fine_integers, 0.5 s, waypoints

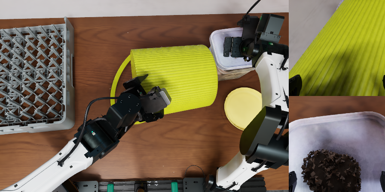R 493 -369 176, 61 -2 -80, -2 -100 2, 90. L 295 -49 258, 69 -57 -44, -72 -51 -47, 90. Camera 66 -15 885, 32 -1 -95, -3 -100 0
49260,-36915,17588,29586,-147,9979,8984,29505,-4932,25816,21243,-15077,16194,8985

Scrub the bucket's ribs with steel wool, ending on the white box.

49527,-36358,16464,29826,-232,9710,9060,29499,-4921,25793,21251,-15083,16181,9060
